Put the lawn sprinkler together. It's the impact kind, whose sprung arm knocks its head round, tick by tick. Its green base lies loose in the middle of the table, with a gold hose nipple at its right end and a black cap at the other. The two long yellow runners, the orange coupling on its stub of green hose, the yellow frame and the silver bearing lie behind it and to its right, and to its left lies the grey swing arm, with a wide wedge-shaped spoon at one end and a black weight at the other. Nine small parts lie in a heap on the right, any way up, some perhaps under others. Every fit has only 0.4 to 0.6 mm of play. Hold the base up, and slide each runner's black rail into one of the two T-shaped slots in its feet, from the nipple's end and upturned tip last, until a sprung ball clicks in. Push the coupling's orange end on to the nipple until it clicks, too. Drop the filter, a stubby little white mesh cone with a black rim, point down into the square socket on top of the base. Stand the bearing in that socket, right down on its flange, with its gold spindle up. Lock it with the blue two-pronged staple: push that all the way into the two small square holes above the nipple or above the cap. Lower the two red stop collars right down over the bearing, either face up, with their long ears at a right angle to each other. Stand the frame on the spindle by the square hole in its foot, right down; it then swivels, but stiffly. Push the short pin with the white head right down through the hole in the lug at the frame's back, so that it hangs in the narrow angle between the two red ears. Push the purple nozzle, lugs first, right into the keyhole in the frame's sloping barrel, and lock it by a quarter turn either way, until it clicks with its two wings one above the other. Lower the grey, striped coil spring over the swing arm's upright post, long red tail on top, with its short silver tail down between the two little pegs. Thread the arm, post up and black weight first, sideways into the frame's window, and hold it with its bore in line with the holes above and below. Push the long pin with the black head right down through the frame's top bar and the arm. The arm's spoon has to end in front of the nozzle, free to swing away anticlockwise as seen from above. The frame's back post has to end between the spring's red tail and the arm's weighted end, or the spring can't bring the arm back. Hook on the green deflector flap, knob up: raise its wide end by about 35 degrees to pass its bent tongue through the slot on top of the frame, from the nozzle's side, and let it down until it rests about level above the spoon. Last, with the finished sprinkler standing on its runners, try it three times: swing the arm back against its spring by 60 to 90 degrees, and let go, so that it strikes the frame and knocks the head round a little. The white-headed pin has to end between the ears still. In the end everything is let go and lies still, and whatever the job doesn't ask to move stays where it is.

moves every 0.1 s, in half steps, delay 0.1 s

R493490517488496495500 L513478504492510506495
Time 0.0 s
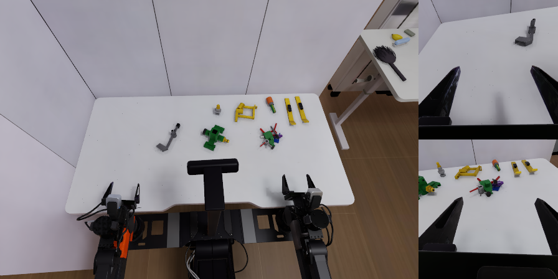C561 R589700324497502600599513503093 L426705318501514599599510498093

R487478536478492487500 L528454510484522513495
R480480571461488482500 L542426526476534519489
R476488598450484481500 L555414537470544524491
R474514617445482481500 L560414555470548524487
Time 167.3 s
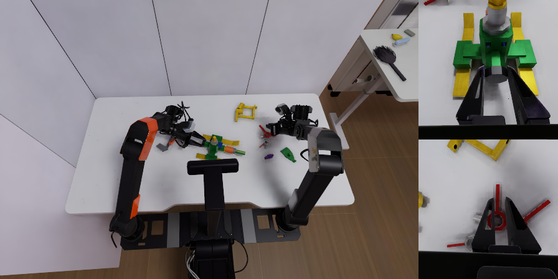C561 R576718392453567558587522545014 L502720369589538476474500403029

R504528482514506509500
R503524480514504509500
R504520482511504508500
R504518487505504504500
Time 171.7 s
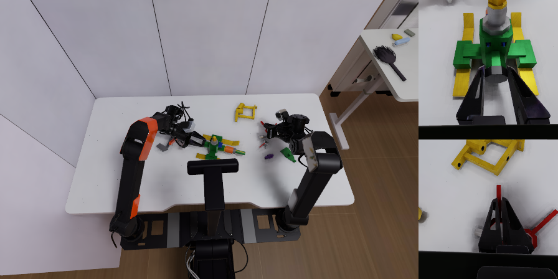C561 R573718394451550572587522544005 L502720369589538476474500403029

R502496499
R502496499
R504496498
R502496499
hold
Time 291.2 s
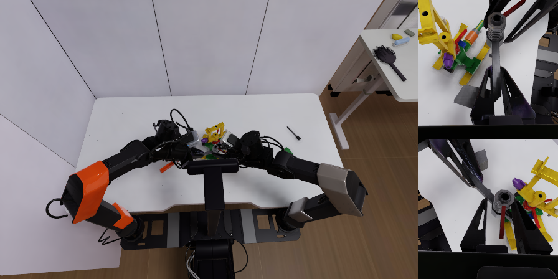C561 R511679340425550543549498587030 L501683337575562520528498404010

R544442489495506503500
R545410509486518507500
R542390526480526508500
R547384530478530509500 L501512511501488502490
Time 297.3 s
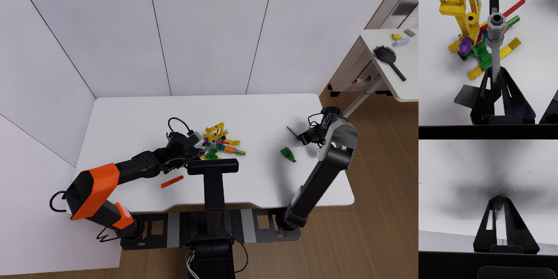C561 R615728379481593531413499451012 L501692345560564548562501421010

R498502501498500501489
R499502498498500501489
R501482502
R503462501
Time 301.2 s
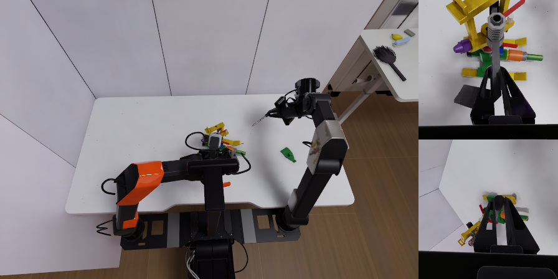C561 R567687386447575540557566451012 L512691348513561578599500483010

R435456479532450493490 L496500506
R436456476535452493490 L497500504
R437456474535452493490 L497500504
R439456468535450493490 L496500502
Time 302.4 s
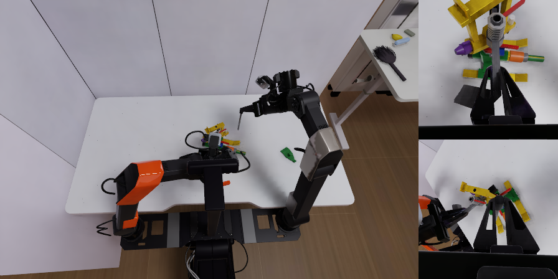C561 R534664375423558528558545567012 L512691349513561578599501483010

R428476478538454501490
R429476476540456500490
R428476474541456501490
R433482469538458503490
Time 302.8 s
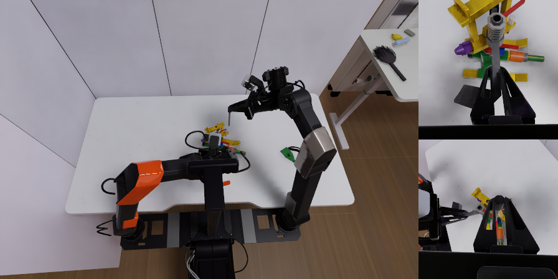C561 R523658371416551520534521592012 L512691349513561578599501483010

R434484468536460504490
R457502477521474502490
R475518486507488501490
R491522491
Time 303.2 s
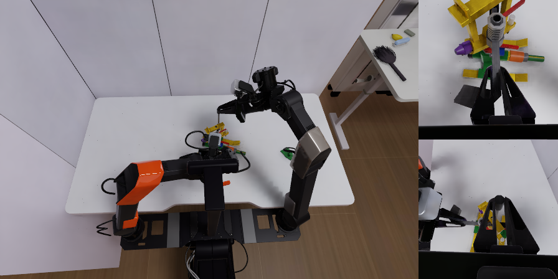C561 R513656367412546512514501599012 L512691349513561578599501483010

R495510491
R496498493
R495498494
R494502496
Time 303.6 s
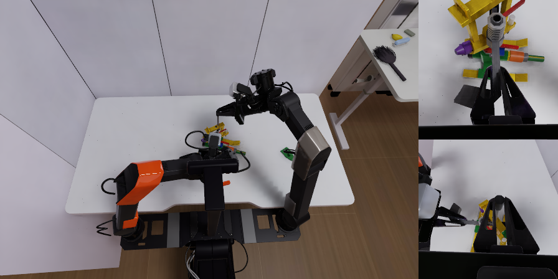C561 R513658366412546511513501599012 L512691349513561578599501483010

R496502497
hold
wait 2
L499502503500504500490
L497502504497506499490
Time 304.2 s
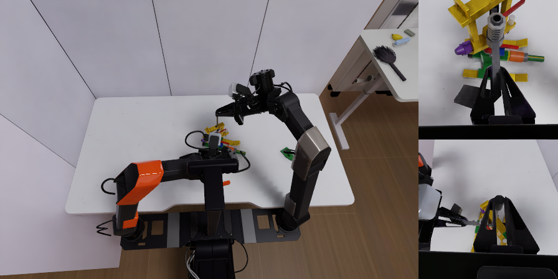C561 R512658366412546510513501599012 L512691349513561578598501483010

L496502506497506499490
L496504509497508499490
L497506508499508498490
L496504509500506500490
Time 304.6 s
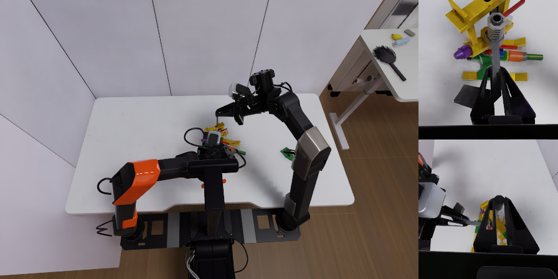C561 R512658366412546510513501599012 L511691350518562576597500477010

L498504505
L500504504499504498490
L498504505499506498490
L496502509499508498490
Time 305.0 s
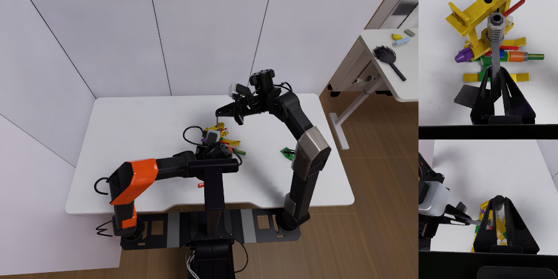C561 R512658366412546510513501599012 L511692351520562575596500474010

L494500510501508497490
L494500510501508497490
L494500510500510500490
L493500513500512500490
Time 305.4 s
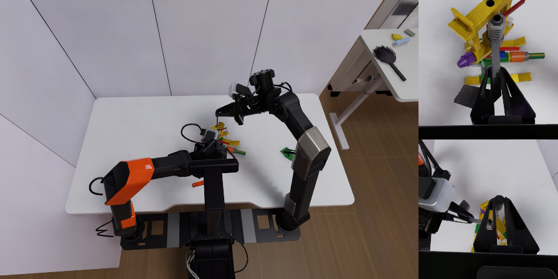C561 R512658366412546510513501599012 L510692353525562574595500467010

L491500514499512498490
L491500514501512497490
L492500511501510497490
L493500508499508498490
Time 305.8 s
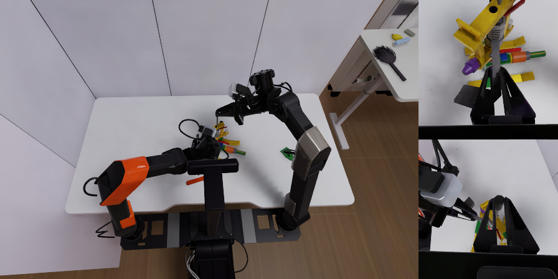C561 R512658366412546510513501599012 L508692356532562571591501458010

L496500506
L499500503
hold
hold
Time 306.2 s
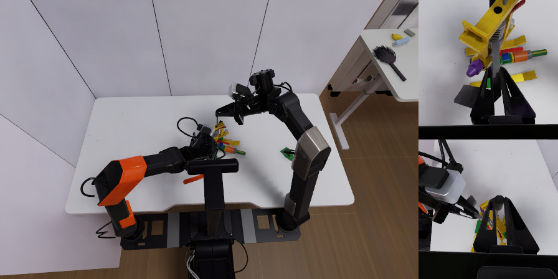C561 R512658366412546510513501599012 L508692356533563570590500457010

R501500502500500504490
R502500504499502507490
R504500500499502507490
R504494500502500508490
R504494500
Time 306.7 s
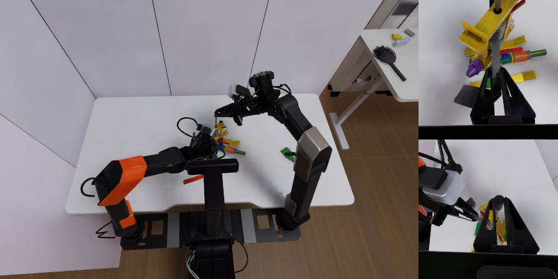C561 R511659366410543510512501599012 L508692356534563570590500457010

R505494502
R505496502
R505496502
R503496501
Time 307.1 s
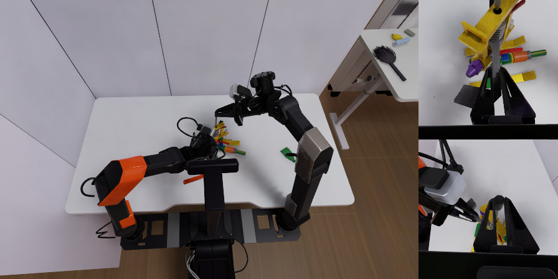C561 R512658366410542510512501599012 L508692356534563570590500457010

hold
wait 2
R500500500
R502502499502500499490
R502504499
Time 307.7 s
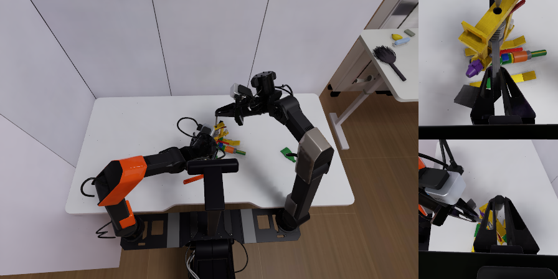C561 R512658366410542511512501599012 L508692356534563570590500457010

R502506499
R501508502
R501510502
R500510500
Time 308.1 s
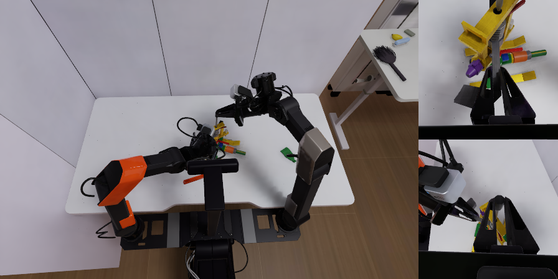C561 R512659366410542511512501599012 L508692356534563570590500457010

R502512499
R502510499
R502508499
R500506500
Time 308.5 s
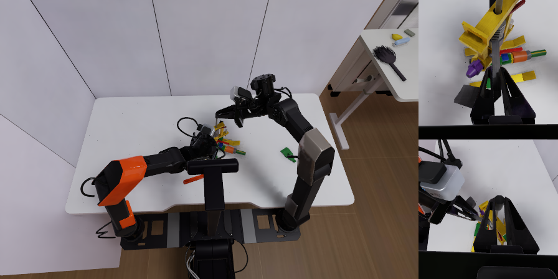C561 R512661366410542511512501599012 L508692356534563570590500457010

R500504500
hold
hold
R500506500
R500510500
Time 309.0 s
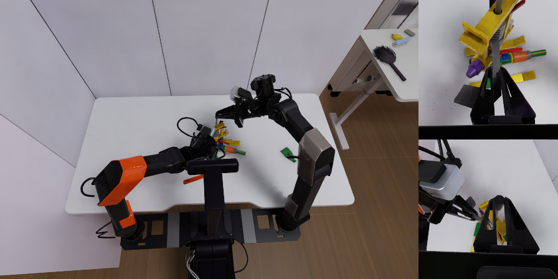C561 R512661366410542511512501599012 L508692356534563570590500457010

R502516499
R502518499
R502514499
R502512499
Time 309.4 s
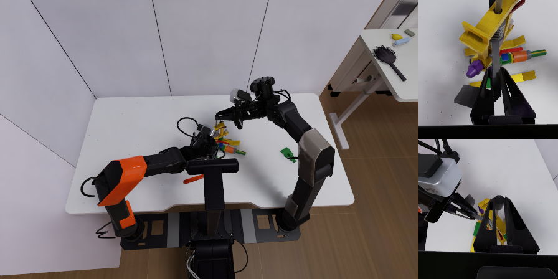C561 R512664366410542511512501599012 L508692356534563570590500457010

R502512499
R500508500
hold
hold
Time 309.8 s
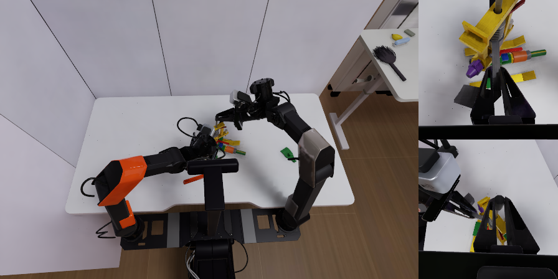C561 R512665366410542511512501599012 L508692356534563570590500457010

hold
L500500500500500500514
L500500500500500500514
L500500500500500500512
hold
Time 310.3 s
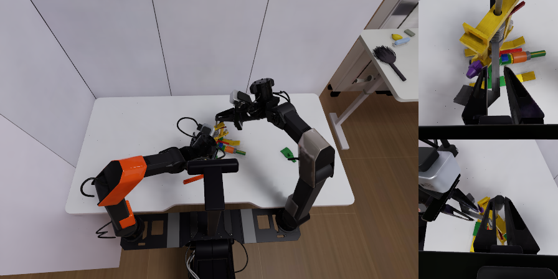C561 R512665366410542511512501599012 L508692356534562570590500457022

hold
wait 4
R502506499
R502512499
R504520498497502499490
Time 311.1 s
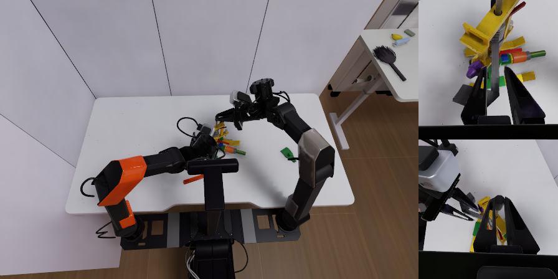C561 R512666366410542511512501599012 L508692356534562570590500457022

R504524498
R504526498
R504526498
R504528498
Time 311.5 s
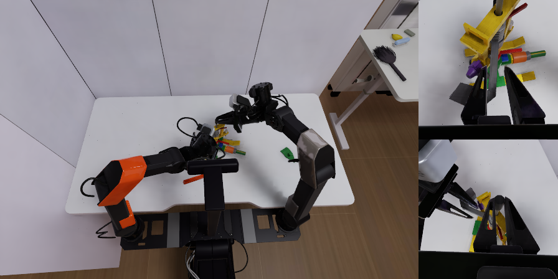C561 R512670366410542511512501599012 L508692356534562570590500457022

R502528499
R502520499
R501516497
R501514497
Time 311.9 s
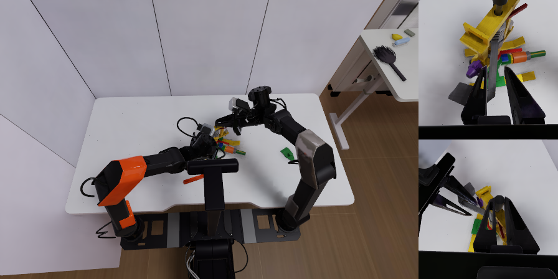C561 R512674366410542511512501599012 L508692356534562570590500457022

R500518496498500496490
R498514496
R499514498
R500520500
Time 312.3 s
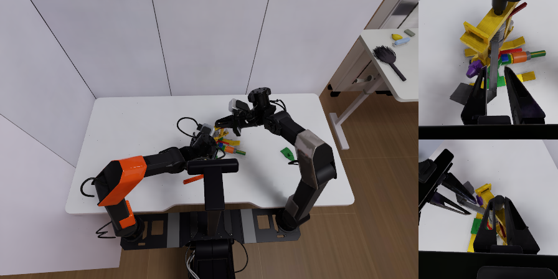C561 R513676366410542511512500599012 L508692356534562570590500457022

R501516497
R501510497
R501506497
R502508499
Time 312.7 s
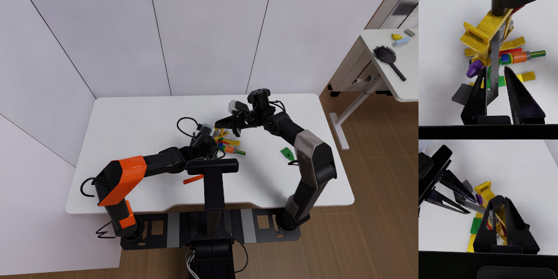C561 R512677366410542511512500599012 L508692356534562570590500457022

R502508499
R502506499
R502506499
R502504499
R500504500
hold
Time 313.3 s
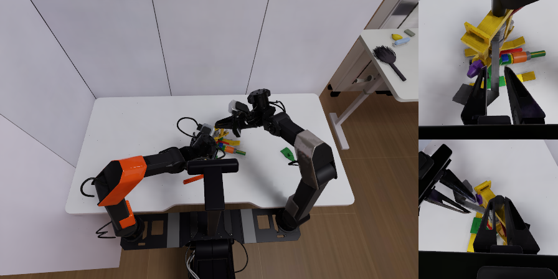C561 R513677366410542512513500599012 L508692356534562570590500457022

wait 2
R499502498498500501514 L495490491
R499502498498500501512 L493480481
R499500498501498502509 L487466471
R497490504 L485454463
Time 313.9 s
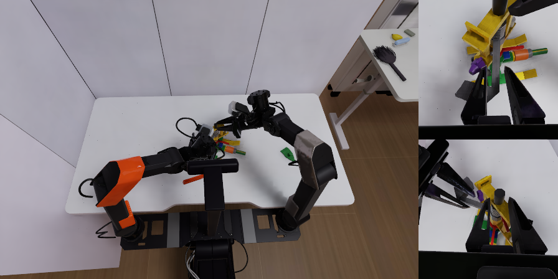C561 R513679365411543511513502599023 L506691355533563570590501457022

R512484501 L487458466
R529480499 L491466473
R541474501497504499500 L494482485
R549468504495510498500 L499490494
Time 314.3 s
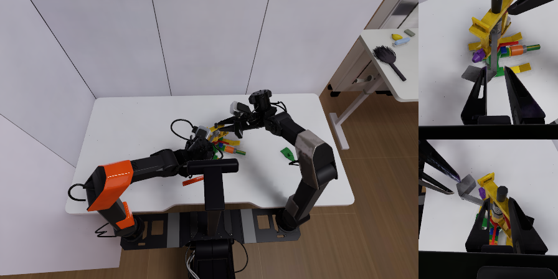C561 R516678365411544509512504599023 L504685349533563570590500457022

R536472509482520491500 L499496498
R522482513469530484500
R514488515466534482500
R513494512468534481500
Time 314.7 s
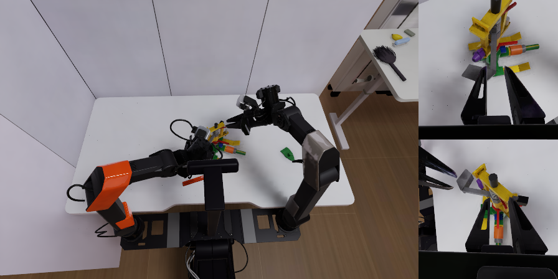C561 R523675366417554515529518594023 L504684349534563570590500457022

R514504506468536481500
R517510503469536482500
R521532498469538480500
R525550496471538479500
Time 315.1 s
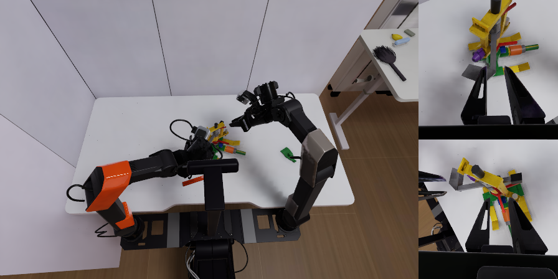C561 R527677367431570522557533575023 L504684349534562571590500457022

R529560492471540479500
R533564490470542477500
R536560486475542477500
R537558485479542477500
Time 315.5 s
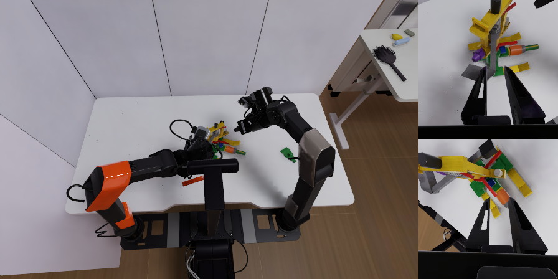C561 R534689366451584525582534546023 L504684349534562571590500457022

R542556481481544476500
R545550479483544475500
R549544477486544473500
R552542478491546473500
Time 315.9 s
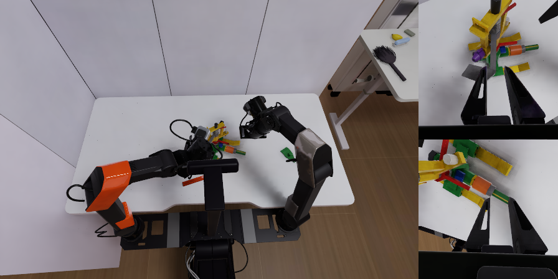C561 R544700364476594525597522511023 L504684349534562571590500457023

R553538477495546473500
R555534476499544471500
R557526475502544470500
R559524474505544470500
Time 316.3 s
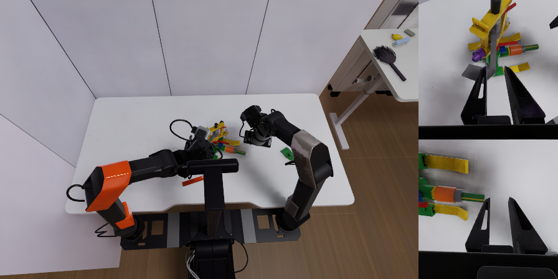C561 R556708360505597525597501476023 L504684349534562571590500457023

R560518476511542469500
R561514475516542469500
R560506476520538469500
R561500478523536470500
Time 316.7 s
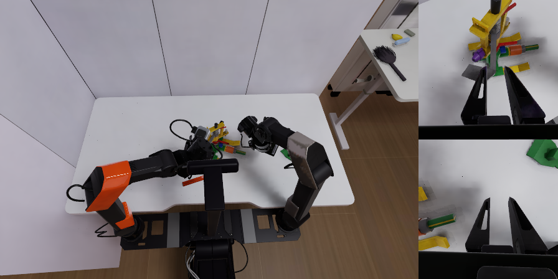C561 R569711356535589528582484445023 L504684349534562571590500457022

R558492482530532471500
R556488482534530469500
R547500487537524472500
R540514495540520473500
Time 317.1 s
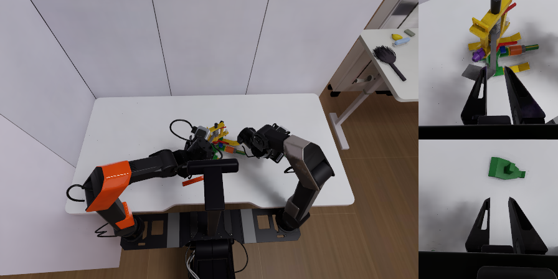C561 R581709353561571535562484423023 L504684349534562571590500457022

R537542497544516475500
R532564497544510475500
R529560490534504478500
R524548485524502481500
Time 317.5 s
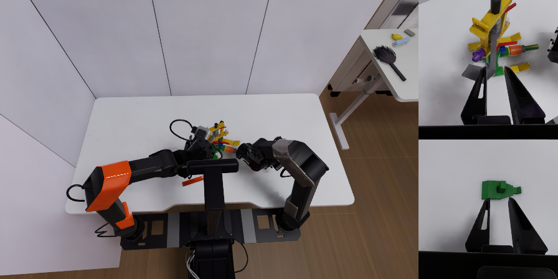C561 R589715353575546547552503415023 L504684349534562571590500457022

R513526491512500492500
R504514495
R500504500
hold
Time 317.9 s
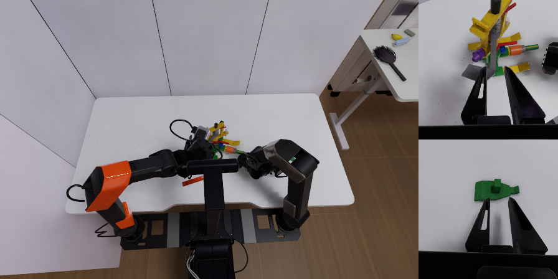C561 R591720352578538550552507415023 L504684349534562571590500457023

hold
R510506506
R522510513
R540516522504502503500
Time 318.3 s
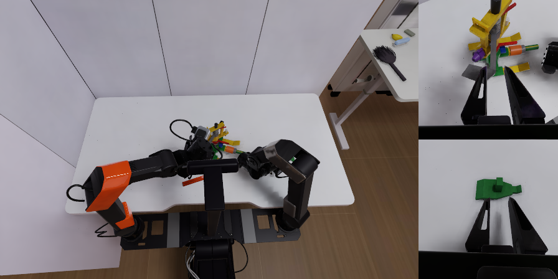C561 R591721353577539551553506416023 L504684349534562571590500457023

R551520525506504504500
R548516518507506505500
R539512511505506504500
R526510507
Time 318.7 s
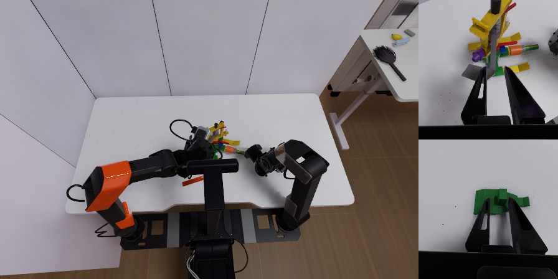C561 R598724358576539552554508416023 L504684349534562571590500457023

R518508504
R510506502
R506504499
R504502498
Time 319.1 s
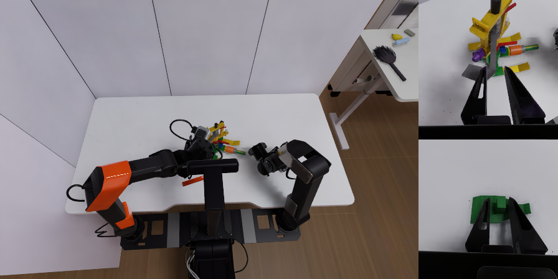C561 R601725358576539552553509415023 L504684349534562571590500457023

hold
R501502502500500500477
R501502502500500500477
R502502499498500501489
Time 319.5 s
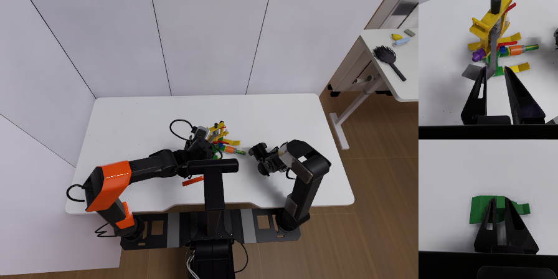C561 R601726359576539552553509415010 L504684349534562571590500457023

R502502499498500501492
R500502500500500500492
R500502500500500500492
R500482500
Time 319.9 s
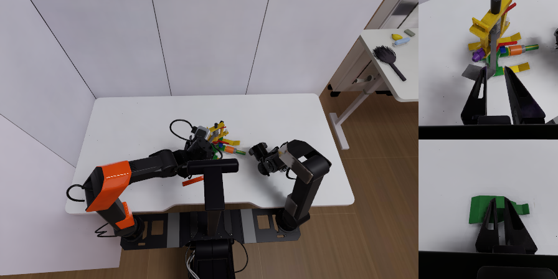C561 R601725359576539552552509415009 L504684349534562571590500457023

R500462500
R497448504
R496442509508500503492
R496462506508500503491
